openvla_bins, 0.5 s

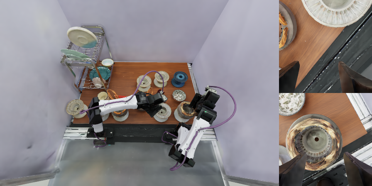R 387 86 778, 35 -16 92, 86 44 -25, 57. L 81 126 828, 36 22 91, 59 70 -40, 57. Camera 961, 1 -50 -86

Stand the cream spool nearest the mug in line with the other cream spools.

128 128 128 128 128 128 170 81 118 122 128 115 107 173
